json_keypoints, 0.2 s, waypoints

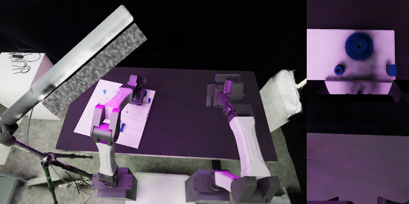R 343 -243 239, 75 2 -66, 2 -100 0, 73. L 426 156 36, 41 -8 -91, -21 -98 -1, 36. Camera -105 27 998, 50 3 -87, 3 -100 -2
{"right": {"points": [253.0, -245.5, 317.9, 342.5, -196.8, 239.1, 344.4, -290.1, 239.0]}, "left": {"points": [376.7, 165.7, 145.1, 420.3, 128.8, 35.9, 431.9, 183.1, 36.4]}}

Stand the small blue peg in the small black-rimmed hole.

{"right": {"points": [253.0, -245.5, 317.5, 342.3, -196.9, 238.5, 344.3, -290.2, 238.4]}, "left": {"points": [377.8, 164.5, 147.4, 425.0, 144.8, 38.4, 429.2, 164.3, 38.5]}}
